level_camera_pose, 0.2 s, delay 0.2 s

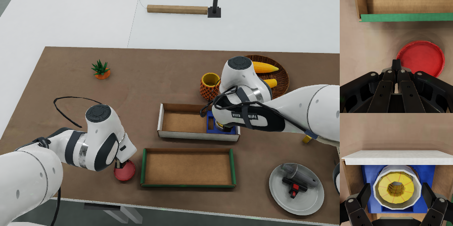R 169 913 512, -1 100 0, -9 0 -100, 85. L -231 920 361, 0 100 0, -4 0 -100, 3. Camera 949, -5 85 52, 100 6 0
R542728378499600500491500400085 L442730340500600500496500400003

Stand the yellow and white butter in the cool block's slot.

R548717376501600498485499401078 L442730340500600500496500400000
